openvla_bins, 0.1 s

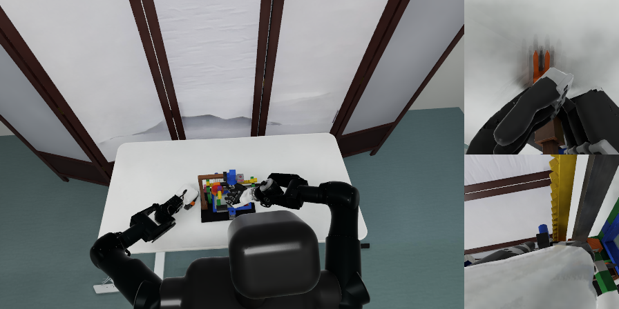R -24 123 1160, -65 -58 49, -8 69 72, 19, tips -18 142 184, -14 179 188, -25 143 149, -46 148 144, -68 151 138. L -180 229 1276, 25 63 73, 44 -75 49, 14, tips 45 121 189, 46 178 194, 49 130 149, 69 134 140, 89 138 129. Camera 1182, -1 -57 -82

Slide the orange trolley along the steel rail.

133 132 123 128 128 128 67 128 128 128 128 128 128 128 128 128 128 128 128 128 128 128 127 121 117 127 128 129 0 128 128 128 128 128 128 128 128 128 128 128 128 128 128 128
